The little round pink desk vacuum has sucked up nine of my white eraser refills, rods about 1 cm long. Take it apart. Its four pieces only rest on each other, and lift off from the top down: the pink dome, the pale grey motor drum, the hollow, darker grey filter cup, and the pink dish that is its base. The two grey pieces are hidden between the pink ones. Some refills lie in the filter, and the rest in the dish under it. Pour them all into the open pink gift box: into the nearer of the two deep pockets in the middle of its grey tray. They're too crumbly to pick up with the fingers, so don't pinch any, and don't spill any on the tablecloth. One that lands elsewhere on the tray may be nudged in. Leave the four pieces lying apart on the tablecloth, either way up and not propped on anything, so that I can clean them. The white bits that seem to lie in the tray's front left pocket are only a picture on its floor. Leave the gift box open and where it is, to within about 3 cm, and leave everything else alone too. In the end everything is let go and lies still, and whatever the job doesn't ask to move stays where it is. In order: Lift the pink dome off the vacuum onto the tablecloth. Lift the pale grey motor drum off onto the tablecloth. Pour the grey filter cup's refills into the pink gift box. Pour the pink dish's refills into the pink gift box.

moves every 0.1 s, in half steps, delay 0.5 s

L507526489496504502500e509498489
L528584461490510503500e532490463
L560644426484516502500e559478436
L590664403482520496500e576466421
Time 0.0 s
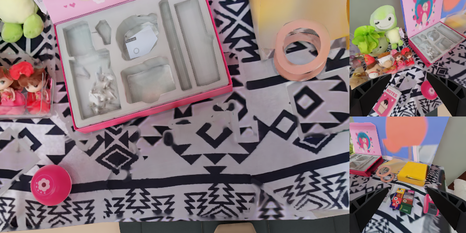C578 R591679288461557572588502547089e603611170 L388676272515582556595503469090e412649168

L600640402487516493500e572458429
L574588427493508493500e553466449
L538538462496504496500e526482477
L511508489
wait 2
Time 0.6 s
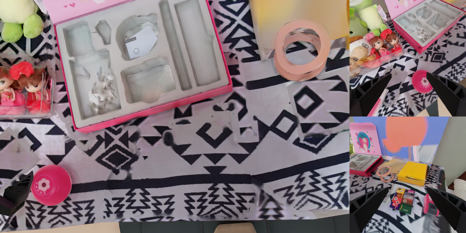C578 R591679288461557572588502547089e603611170 L400702259519586547590503457090e421646158

hold
hold
hold
hold
L500508500
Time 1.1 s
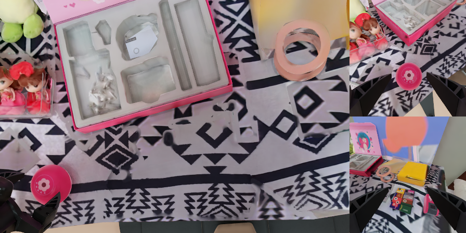C578 R591679288461557572588502547089e603611170 L407710252523587545589500454090e427642152

L500514502
L500516502
L500514502
L500512502
L500512502
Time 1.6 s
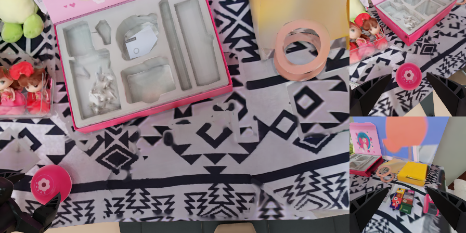C578 R591679288461557572588502547089e603611170 L407710252523587545589500454090e427642152

L500510502
L500510502
L500508502
L500508502
L500508502
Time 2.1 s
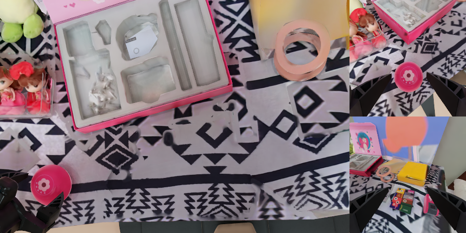C578 R591679288461557572588502547089e603611170 L407713252523587544589500454090e428643153

L500508502
L498506500
L498506500
L500506502
L500508502
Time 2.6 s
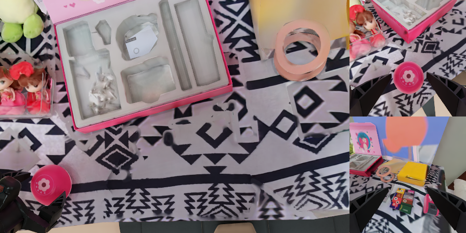C578 R591679288461557572588502547089e603611170 L408715252523587544589500454090e428643153

L500508502
L498506500
L498506500
L498504500
L500504502500498500494
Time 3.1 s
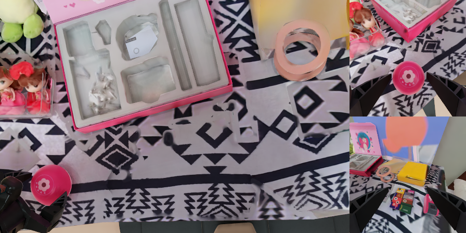C578 R591679288461557572588502547089e603611170 L408717252523587545589500454090e428644154

L500504502500498500494
L500502502500500500488
L498500500500500500488
L498500500500500500488
L500500500500500500488
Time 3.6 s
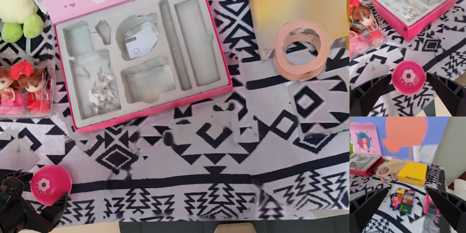C578 R591679288461557572588502547089e603611170 L407718252523587545589500454089e428644154

L498500500500500500488
L498500500500500500494
L498488502500500500495
L500476502500500500495
L500468502500500500506
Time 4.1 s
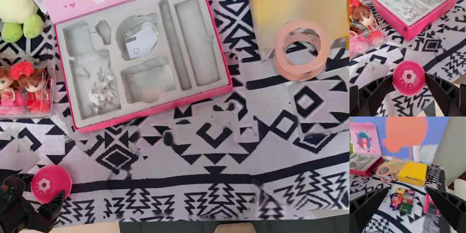C578 R591679288461557572588502547089e603611170 L408718252522587545589500455073e428644154

L500470500
L500470500
L493474507
L486478515
L484480518
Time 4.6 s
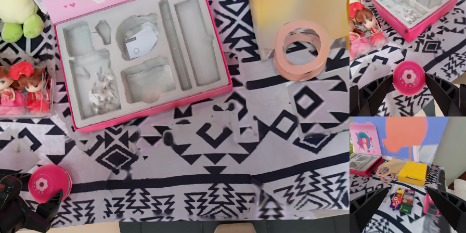C578 R591679288461557572588502547089e603611170 L407716253522587545589500455073e428644154

L486484517
L484490518
L480496520
L478498522
L479498524
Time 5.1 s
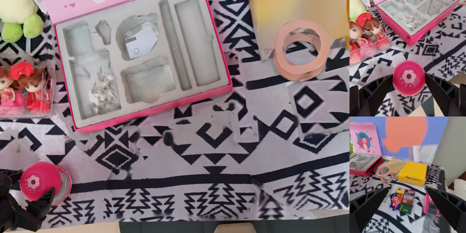C578 R591679288461557572588502547089e603611170 L406710254522587544589500455073e425643154

L479498524
L481498524
L479498524
L488498515
L493508511
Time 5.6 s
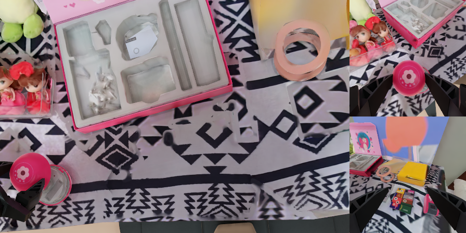C578 R591679288461557572588502547089e603611170 L401708258522587544589500455073e420645158

L493518513
L486522517
L486520517
L486520517
L486520515
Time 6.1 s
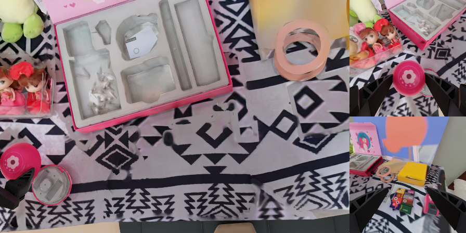C578 R591679288461557572588502547089e603611170 L396708263522587544589500455073e415647162

L486520515
L488522515
L488524515
L486524515
L486522515
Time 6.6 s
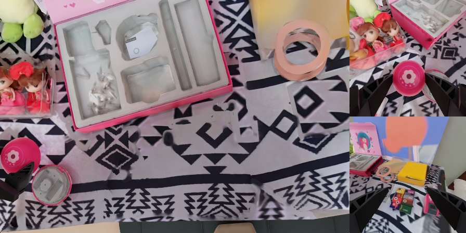C578 R591679288461557572588502547089e603611170 L393713266523587544589500455073e413649166

L486522515
L488524515
L488522515
L491518513
L493514509
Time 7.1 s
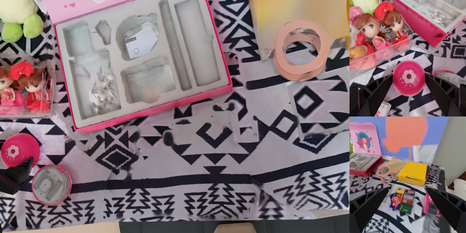C578 R591679288461557572588502547089e603611170 L390719269523587544589500455073e411651170

L497510506500500500517
L500504502500500500517
L500490502502500500511
L500476502
L500470500
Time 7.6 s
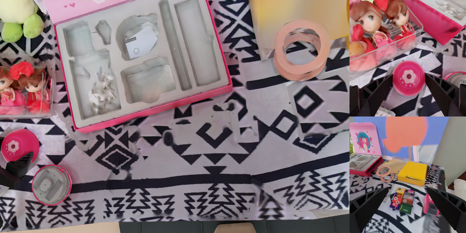C578 R591679288461557572588502547089e603611170 L387725272523587544589500455073e410652174

L500470498
L500470498
L502472500
L502472500
L500470500
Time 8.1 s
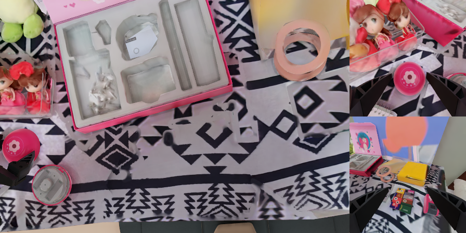C578 R591679288461557572588502547089e603611170 L387723273522586545589500455089e409652174

L500470500
L500470500
L502468500
L500472500
L502486500
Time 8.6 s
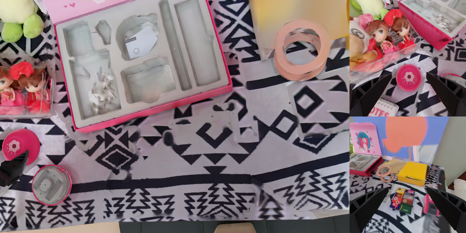C578 R591679288461557572588502547089e603611170 L387716273522586545589500455089e408651173

L502496500
Le492492499
Le492492499
hold
hold
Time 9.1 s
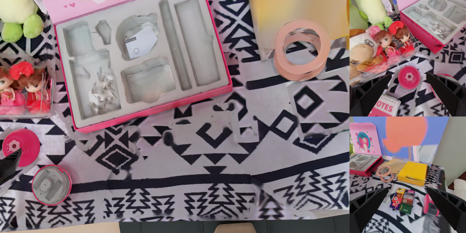C578 R591679288461557572588502547089e603611170 L387709273522586545589500455089e407649172

hold
L529508471498506498500e519496476
L584514408500514498500e568482422
L617510359500518500500e612460383
L594502369496512500500e603452400
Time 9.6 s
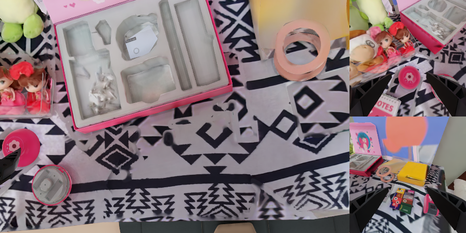C578 R591679288461557572588502547089e603611170 L387709273522586545589500455089e408647170

L541498432e551470451
L508500481
hold
hold
hold
L500510502
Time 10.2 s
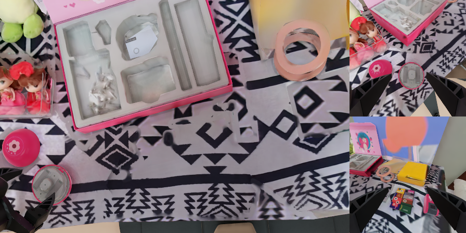C578 R591679288461557572588502547089e603611170 L406710252528586542584500445089e423642155

L503522506
L505528509
L505528511
L505528511
L505528511
L503522508
L502516504
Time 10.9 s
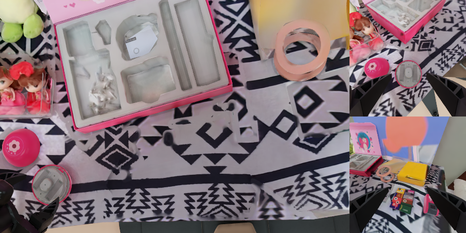C578 R591679288461557572588502547089e603611170 L407712251527587542584500445089e424642154

L500508502500500500494
L498504502500500500494
L498502502500500500488
L500502502500500500488
L500502502500500500488
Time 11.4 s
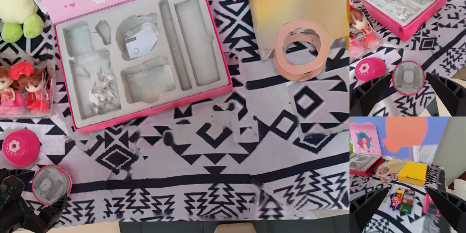C578 R591679288461557572588502547089e603611170 L408719252528587542584500445089e424644156

L500500502500500500488
L502490498500500500488
L507478495500500500488
L509470493500500500488
L509470491500500500494
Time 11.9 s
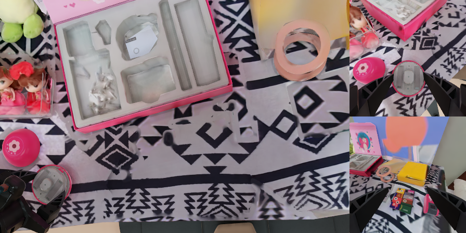C578 R591679288461557572588502547089e603611170 L408719253528587542584500445073e424645156

L507478493500500500494
L516488500500502500494
L525494507500504500504
L531496509500506498500
L529494509500506498500
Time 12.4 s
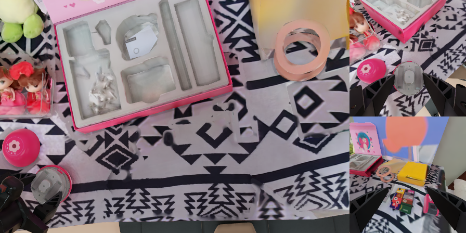C578 R591679288461557572588502547089e603611170 L409715252527587542584500445065e425644155

L523494508
L525496507502506500500
L530500505502506500500
L532502503500506500500
L532502503498506500500
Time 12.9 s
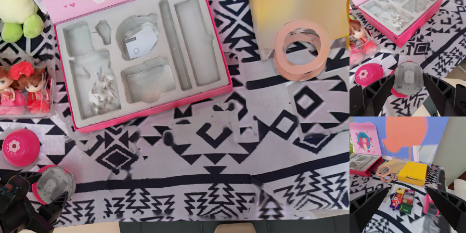C578 R591679288461557572588502547089e603611170 L413713253528587541582500443065e425643154

L532500503500506500500
L532498505502506500500
L532500503500506500500
L528508501500506498500
L526514503500506498500
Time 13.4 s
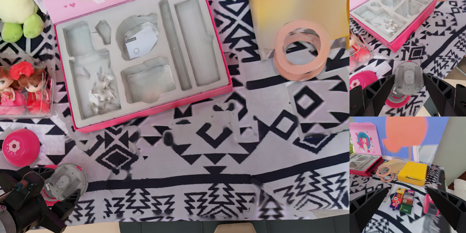C578 R591679288461557572588502547089e603611170 L420713254530587540580500439065e425643154

L522520502500506500500
L524520502
L520516502500504500500
L522516502500506498500
L522518504500506500500
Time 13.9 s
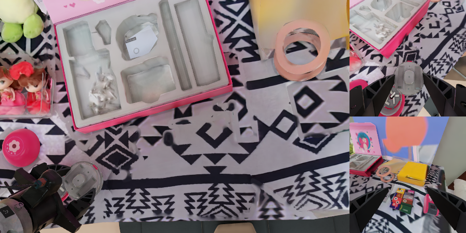C578 R591679288461557572588502547089e603611170 L427714255532587538576500435065e425643154

L522518504500506500500
L524518504500506500500
L518516502
L516514502
L512514501
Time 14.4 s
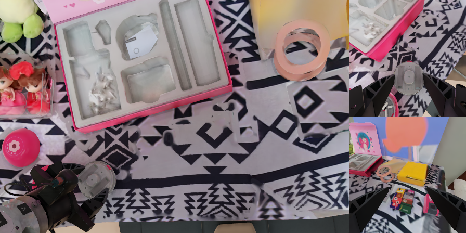C578 R591679288461557572588502547089e603611170 L432718255534587537573500432065e425644155

L508508503500502498515
L504504502500502498515
L502490500500500500511
L502476500
L502476498
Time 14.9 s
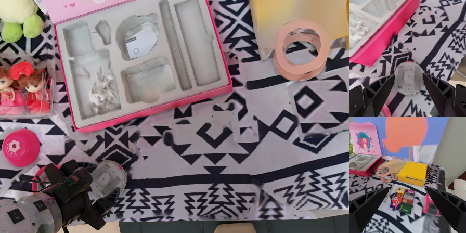C578 R591679288461557572588502547089e603611170 L437723255535587535571500430065e425645156

L500478498500500498494
L500474498500500498494
L500470500500500500488
L500468498500500500488
L500468498500500500488
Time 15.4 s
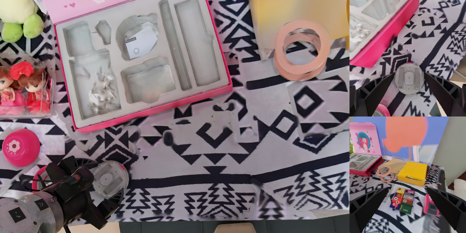C578 R591679288461557572588502547089e603611170 L437721256535587535571500429079e425645156

L500476498500500500488
L502488500500502500488
L502496498500502500488
L502498498500500500488
L502498500500500500488
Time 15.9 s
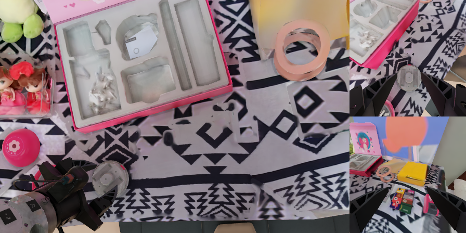C578 R591679288461557572588502547089e603611170 L437714256535587536571500430063e424644155

L500500500500500500488
L500500500500500500488
L500500500500500500488
L500500500500500500488
L500500500500500500488
